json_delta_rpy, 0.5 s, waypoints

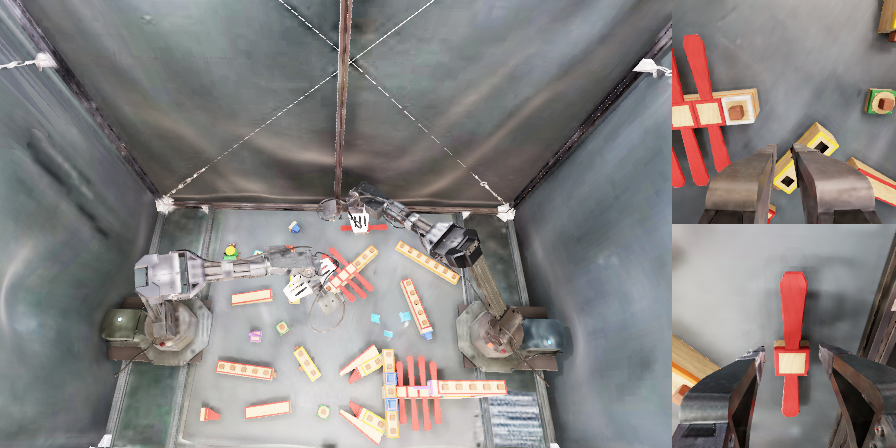R 352 -70 36, -2 -1 -100, 100 6 -2, 40. L 106 70 107, -4 -3 -100, -63 77 0, 11. Camera -220 17 1235, 43 -1 -90, 2 -100 2

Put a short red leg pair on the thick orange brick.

{"right": {"position": {"x": -0.3, "y": 4.0, "z": 6.1}, "rotation": {"roll": 0.9, "pitch": -1.2, "yaw": 0.0}}, "left": {"position": {"x": 0.0, "y": 0.0, "z": -0.1}, "rotation": {"roll": 0.0, "pitch": 0.0, "yaw": 0.1}, "grip": 0.16}}
